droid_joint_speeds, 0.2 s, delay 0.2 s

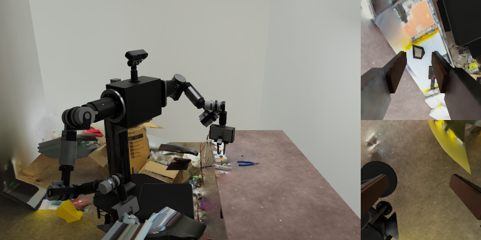R joints 105 -66 -89 -103 25 105 8, 465 -478 -213, 21 1 -98, -4 -100 -2, 74. L joints -149 -103 145 -71 -43 113 17, 641 130 41, 0 0 -100, -99 -16 0, 31. Torso joints 456. Base. Camera 1374 -1312 830, -55 76 -34, 81 58 0

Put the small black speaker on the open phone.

[0.00, 0.00, 0.00, 0.00, 0.00, 0.00, 0.00, 0.00, -0.41, 0.15, 0.09, -0.24, -0.59, 0.19, -0.32, 0.59, 0.000, 0.000, 0.000, 0.00]
